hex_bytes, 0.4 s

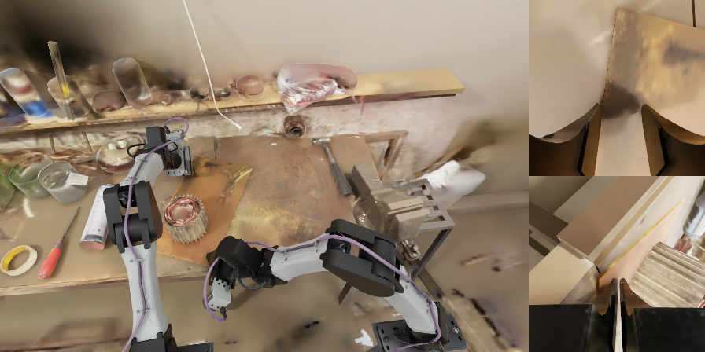R -185 793 334, -79 59 17, -59 -81 4, 3. L -307 785 664, 20 76 62, 98 -19 -8, 41. Camera 807, -2 78 63, 100 3 0

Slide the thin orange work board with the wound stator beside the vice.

7F4A137127057B781FF567EE81B81C7E87FD7FE89C
